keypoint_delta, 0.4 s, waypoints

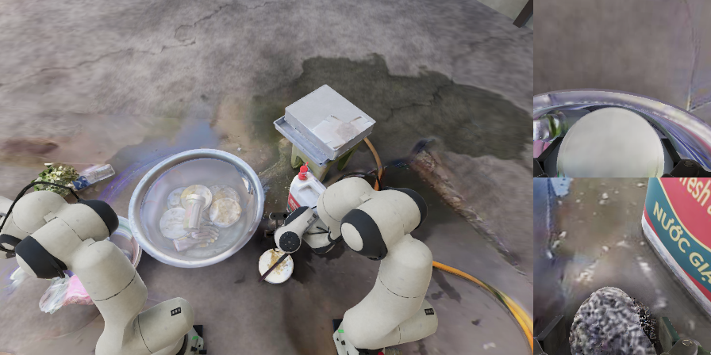R 63 1263 534, -1 88 47, 100 0 3, 87. L -794 1179 427, 25 97 -6, 1 6 100, 87. Camera 1282, 0 84 55, 100 0 0

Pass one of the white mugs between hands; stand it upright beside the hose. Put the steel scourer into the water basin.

R500500500542500501458500499 L500500500499497458500502541
